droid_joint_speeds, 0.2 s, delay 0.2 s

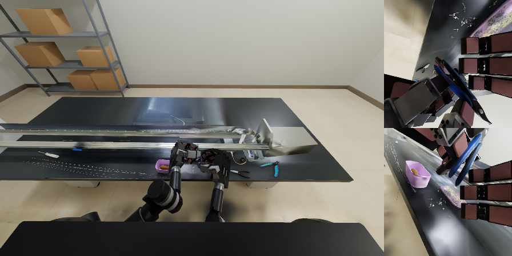R joints 100 -111 -114 -48 51 -57 -6, 521 -57 148, 71 56 43, 67 -34 -66, 30, tips -27 92 159, -26 136 164, -38 143 127, -37 160 100. L joints 60 107 137 76 56 -60 55, 546 -35 178, 62 -67 41, -60 -6 80, 20, tips -21 -100 155, -29 -136 153, -41 -133 111, -39 -151 85. Torso joints 24. Base. Camera 110 0 801, 71 0 -70, 0 -100 0

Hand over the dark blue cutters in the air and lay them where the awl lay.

[0.00, 0.00, 0.00, 0.00, 0.00, 0.00, 0.00, 0.63, 0.000, 0.000, 0.000, -0.008, 0.022, 0.021, 0.009, 0.057, 0.049, 0.013, 0.068, 0.054, 0.00, 0.00, 0.00, 0.00, 0.00, 0.00, -0.02, 0.84, 0.000, 0.000, 0.000, 0.000, 0.000, 0.000, 0.000, 0.000, 0.000, 0.000, 0.000, 0.000, 0.000, 0.000, 0.000, 0.00]
